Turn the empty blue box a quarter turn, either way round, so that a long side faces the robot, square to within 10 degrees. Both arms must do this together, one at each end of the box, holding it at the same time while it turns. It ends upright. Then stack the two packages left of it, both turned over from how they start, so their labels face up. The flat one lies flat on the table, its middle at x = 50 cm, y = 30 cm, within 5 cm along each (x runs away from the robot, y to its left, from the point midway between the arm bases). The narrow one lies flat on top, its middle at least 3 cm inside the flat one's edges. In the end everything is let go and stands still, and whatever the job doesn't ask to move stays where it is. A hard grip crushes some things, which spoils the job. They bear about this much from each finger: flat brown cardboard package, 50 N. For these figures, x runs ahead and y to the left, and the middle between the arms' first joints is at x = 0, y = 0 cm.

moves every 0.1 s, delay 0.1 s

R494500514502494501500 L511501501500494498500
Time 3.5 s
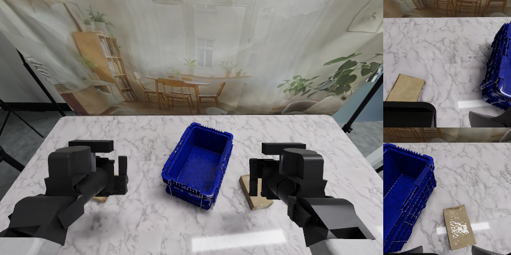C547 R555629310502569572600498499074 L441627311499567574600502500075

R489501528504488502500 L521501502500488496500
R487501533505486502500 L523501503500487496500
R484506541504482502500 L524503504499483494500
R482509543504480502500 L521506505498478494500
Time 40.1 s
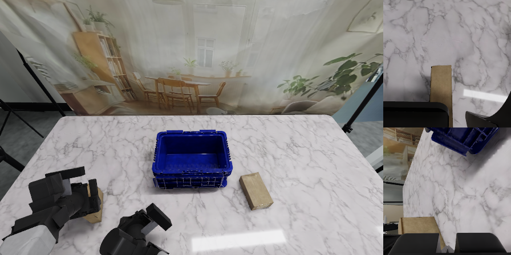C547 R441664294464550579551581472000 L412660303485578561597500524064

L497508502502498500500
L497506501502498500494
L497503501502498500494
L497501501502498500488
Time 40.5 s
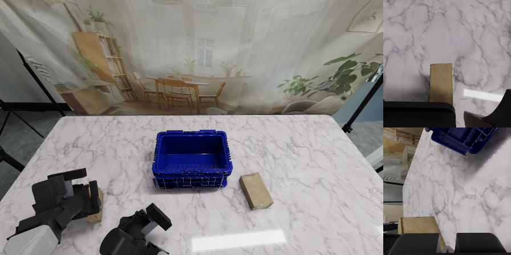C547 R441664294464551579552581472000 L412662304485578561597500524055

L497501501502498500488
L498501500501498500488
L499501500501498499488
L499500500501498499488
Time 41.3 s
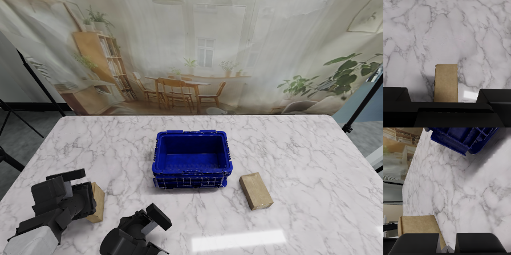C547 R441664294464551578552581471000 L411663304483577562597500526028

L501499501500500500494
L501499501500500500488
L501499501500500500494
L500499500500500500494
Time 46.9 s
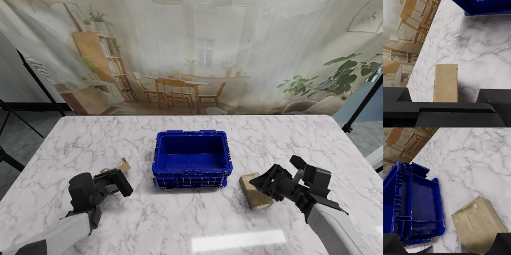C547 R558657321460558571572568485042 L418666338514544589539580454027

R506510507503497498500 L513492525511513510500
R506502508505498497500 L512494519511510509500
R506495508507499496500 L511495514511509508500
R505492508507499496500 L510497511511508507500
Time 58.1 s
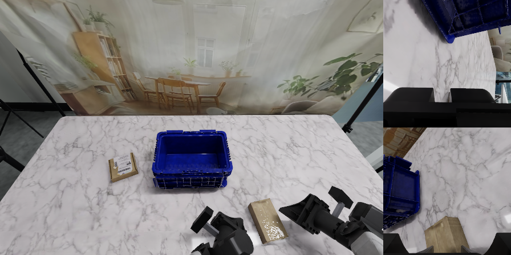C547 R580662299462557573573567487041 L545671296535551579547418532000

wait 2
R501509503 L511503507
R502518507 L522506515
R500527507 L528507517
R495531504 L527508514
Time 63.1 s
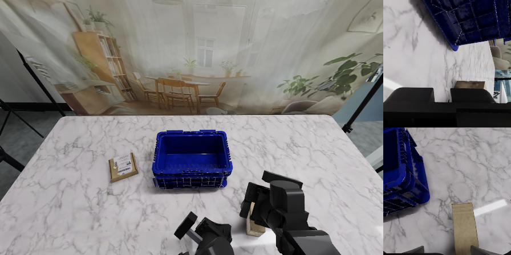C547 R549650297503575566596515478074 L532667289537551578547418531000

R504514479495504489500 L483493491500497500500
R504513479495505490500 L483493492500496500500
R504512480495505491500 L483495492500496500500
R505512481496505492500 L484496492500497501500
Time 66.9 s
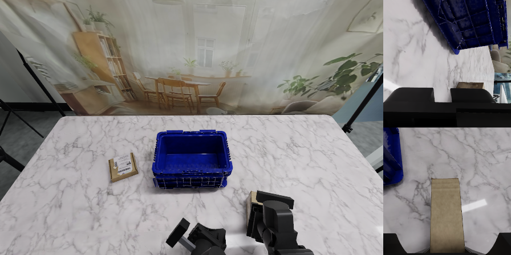C547 R556667290514577562598500478044 L527664285534550579547418532000

R498500505501498500484
R498499503501498500484
R499499502501499500484
R499500501500500501492
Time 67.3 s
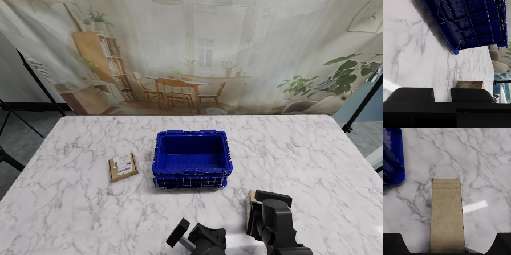C547 R556668291513576563598500481039 L527664286534550579547417532000

R500500501500500500492
R500500501500500500492
hold
hold
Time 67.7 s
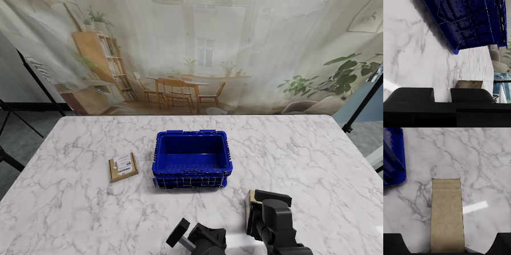C547 R556668291512576563598500481039 L527664286534550579547417532000

hold
L486495501500502503500
L472490502500503506500
L461486503500505509500
L469493502499505510500
R497489499 L468501498497507514500
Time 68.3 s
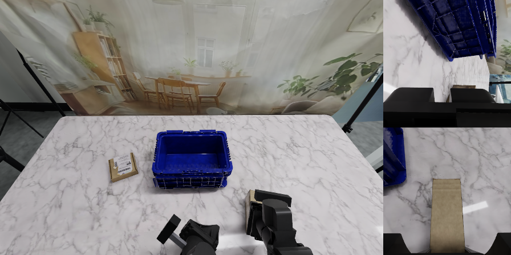C547 R556668291512576563598500481039 L520657288535547581546416529000

R495478498500499499490 L464508495495509517500
R494467497 L455506495495509518500
R494468498 L464507495496507515500
R486473495503498497490 L466508492496508516500
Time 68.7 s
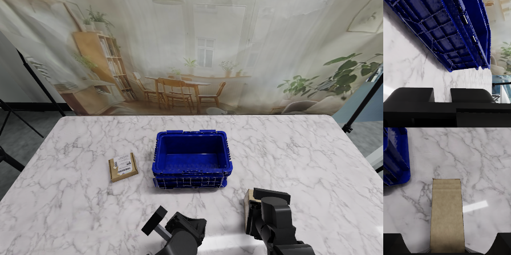C547 R554664291511577563599500484039 L509652290534548581553419526000

R478480489504497495490 L464510491494509518500
R472482486504495494490 L455506493494510519500
R484483490505499495490 L465506494495508515500
R485486490505501494490 L468503492495509515500
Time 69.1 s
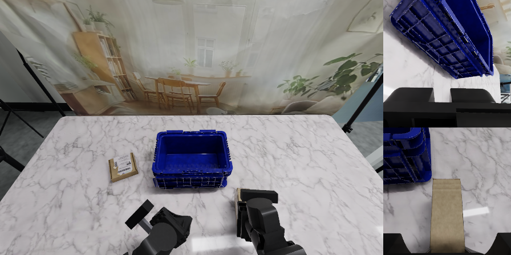C547 R544660290506575565600497494039 L498650291531552580562425525000

R481487490506500492490 L469500492494511515500
R471487488507497491490 L461493495495510515500
R483488491506500494490 L471490497497509511500
R486488492506502493490 L475487495497511511500
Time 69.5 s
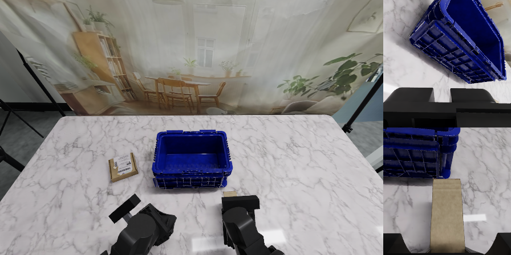C547 R534659286504573569599490504039 L486649292527557577571433524000

R484489492507502492490 L472489494496512512500
R473489490507498491490 L463486496496511513500
R482487494506500494490 L473487495497509510500
R484484497508502494490 L475487492497511510500
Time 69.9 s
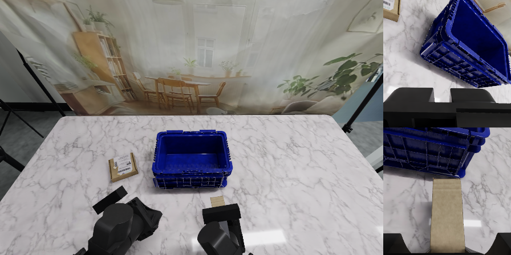C547 R525660282504570571598483512039 L475645293525560576577440521000

R480484497509501493490 L473488492496512511500
R471485493509497491490 L463485495497511512500
R480486496507499494490 L474487495498510509500
R483484497508500494490 L477488494497512509500
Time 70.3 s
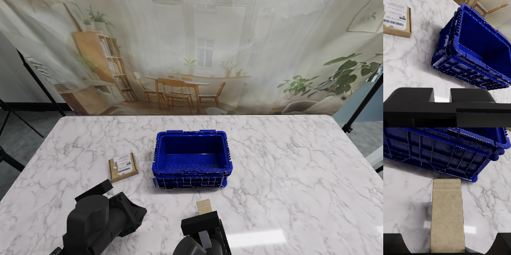C547 R515660279504567574595475518039 L464641294522562575584448518000

R480484497509499494490 L474490493495512510500
R470484494509495492490 L464486496495511511500
R479486496508497495490 L475489496496510509500
R480484498508498494490 L477490495496511509500
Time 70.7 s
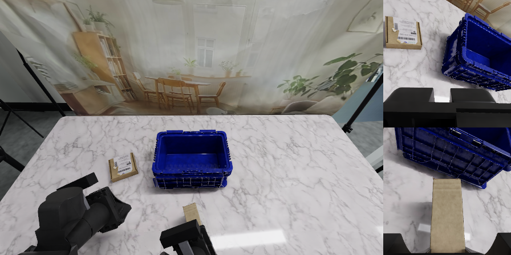C547 R506659277503564577591467524039 L453636295520564574589456514000

R479484498509497493490 L475491494495512509500
R469484495510494492490 L465487497495511510500
R478485496508496495490 L474489497496509507500
R480484498508496495490 L477489496496511507500
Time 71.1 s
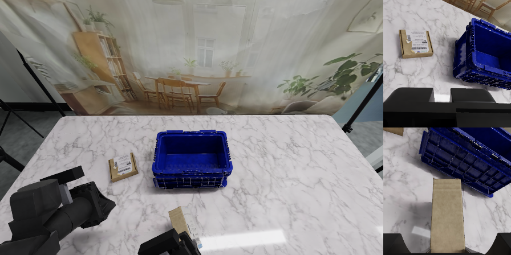C547 R497659274500560580587460530039 L442633295517566573593465510000

R479483500509496493490 L475489495496511508500
R471483499510493491490 L466486498496511509500
R478485499508494493490 L475488498497509507500
R480484501508494492490 L476489497497510507500
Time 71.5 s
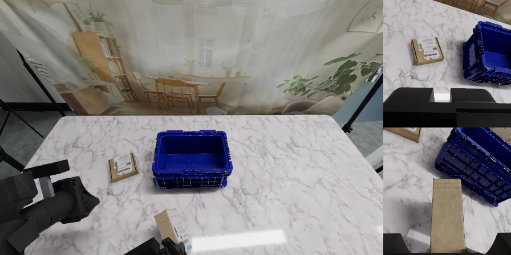C547 R488658273498557582582454534039 L432629296515568571596474505000

R478482503509493492490 L474489497496510507500
R469482502510491491490 L465486499496510508500
R476483501508493493490 L474489499497508506500
R475483505509493493490 L476490498497509506500
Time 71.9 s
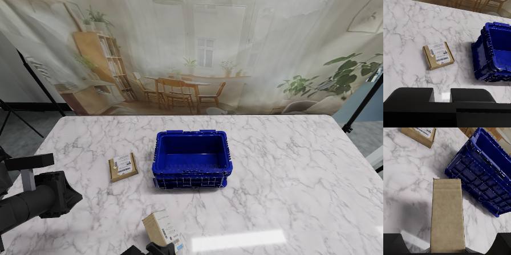C547 R481658272496554584575446538039 L421625297512570570599483500000

R484482506508495496490 L489495495496508503500
R488483506507497498490 L493496497496506501500
R494484503506498500490 L500499496497504499500
R495485503505499501490 L503500497497503498500
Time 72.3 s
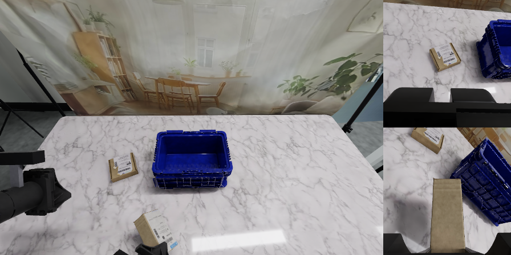C547 R477657273494552585570441541039 L416623297512571569599488495000

R495485503505500501490 L502499498497502498500
R496485502505500501490 L501499498497502498500
R496487502504500501490
R498490501
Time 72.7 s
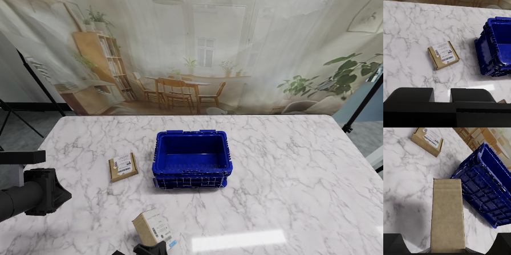C547 R476655273493549587570440540039 L416623297514572567599487493000

R500495501
R501497501
R501498500
hold
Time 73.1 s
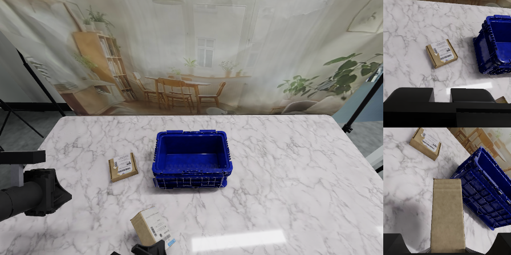C547 R475654273493548588570439538038 L417623296515573566599486492000

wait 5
R492499511501498499490 L487497502501499502500
R483498523502496497490 L476494503501498504500
R473498533502495496490 L467492503500498505500
R474502530502496497490 L476494501500499504500
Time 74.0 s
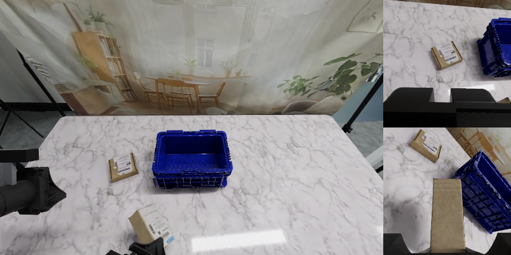C547 R473651278492546589568437538038 L410621297511573568599489496000

R470508530501494496490 L477495500499500504500
R469510529501492494490 L476496499498500504500
R463510534501491494490 L469494500499499505500
R469509528501492496490 L477497500499500504500
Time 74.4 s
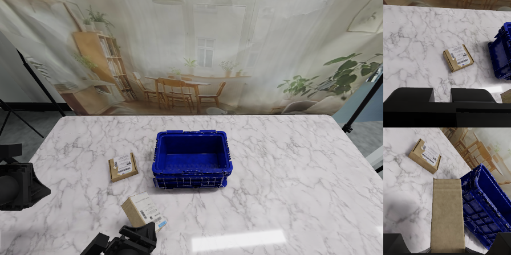C547 R466650286491544590563433539038 L402618298507573568600493497000

R469508529501491495490 L478497499498500504500
R466508529501490494490 L476496499498500504500
R460508533502489493490 L469494500498499505500
R468510527501491495490 L476497498498499504500
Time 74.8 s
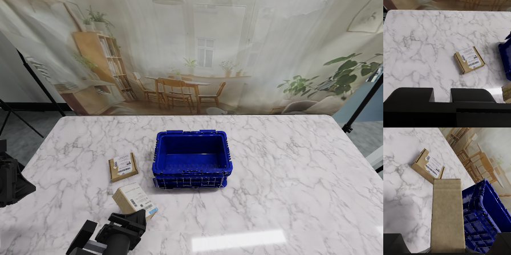C547 R456649296487542590556428541038 L391615299501573569600499499000

R469510527502490494490 L489501497498500502500
R467510528502489492490 L499503496
R460509533503488491490 L502503496
R468511527502490493490 L501503497
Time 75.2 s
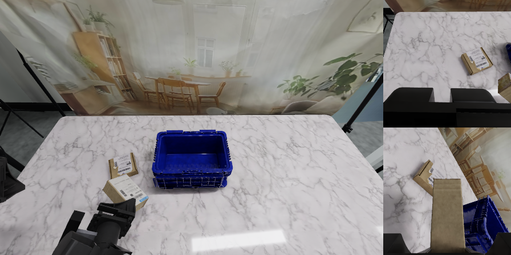C547 R447648304483539590548423543038 L388615299500573568600501499000

R473511530503489492490 L501503498
R475511534503488490490 L501503498
R471510542504486490490 L501503498
R476511534503488492490 L500502498
